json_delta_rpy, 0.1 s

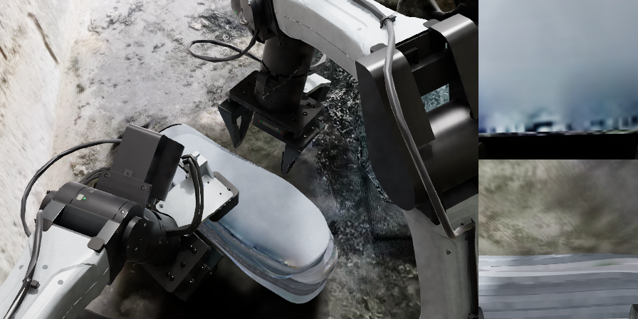R 286 24 81, -29 19 -94, -54 -84 -1, 73. L 152 114 71, 25 -24 -94, -68 -73 1, 73. Camera -124 5 800, 48 6 -87, 3 -100 -5

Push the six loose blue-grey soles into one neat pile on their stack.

{"right": {"grip": 0.75}, "left": {"rotation": {"roll": -0.1, "pitch": 0.0, "yaw": 0.0}, "grip": 0.75}}
